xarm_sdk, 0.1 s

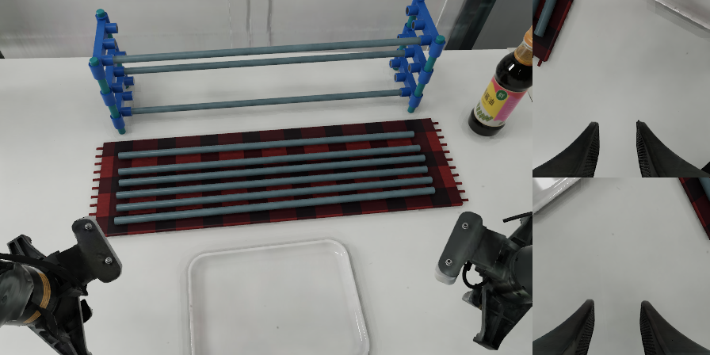R 208 -275 142, 24 3 -97, 83 -52 19, 36. L 202 241 133, 25 -2 -97, -81 -55 -20, 30. Camera 11 12 717, 54 -3 -84, -3 -100 1
right.set_servo_cartesian([208.0, -274.6, 141.9, 169.1, -8.4, 59.4])
right.set_gripper_position(307)
left.set_servo_cartesian([201.7, 240.8, 133.0, -168.3, -8.7, -57.9])
left.set_gripper_position(254)

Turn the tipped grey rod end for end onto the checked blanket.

right.set_servo_cartesian([190.5, -284.6, 132.2, 168.5, -9.5, 56.5])
right.set_gripper_position(313)
left.set_servo_cartesian([201.7, 240.7, 133.2, -168.3, -8.7, -57.9])
left.set_gripper_position(240)
